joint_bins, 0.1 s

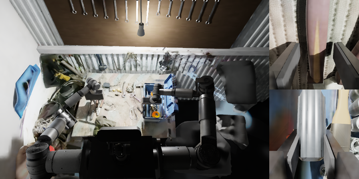R joints -3 76 -20 -84 68 59 82, 519 -195 76, 36 8 -93, -1 -100 -9, 19. L joints -135 -85 143 -65 -41 96 -45, 564 265 22, -9 0 -100, 2 -100 0, 31. Camera -138 -50 1319, 54 -2 -84, -3 -100 1

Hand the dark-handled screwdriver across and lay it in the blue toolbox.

128 128 128 128 128 128 128 0 128 128 128 129 128 127 128 97
